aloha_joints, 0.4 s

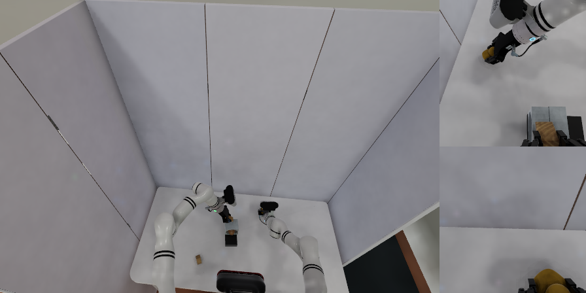R joints 56 100 -155 -39 31 25 74, 571 -215 45, 67 -2 -74, -3 -100 -1, 40. L joints -82 -87 136 42 73 72 232, 438 16 225, 4 -39 -92, -100 -8 -1, 24. Camera -70 64 1353, 67 0 -74, 1 -100 1
[-1.439, -1.516, 2.365, 0.729, 1.266, 1.255, 4.047, 0.38, 0.983, 1.747, -2.699, -0.687, 0.532, 0.439, 1.297, 0.64]

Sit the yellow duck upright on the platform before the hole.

[-1.496, -1.613, 2.350, 0.527, 1.252, 1.292, 4.185, 0.00, 0.986, 1.693, -2.692, -0.773, 0.533, 0.494, 1.307, 0.00]
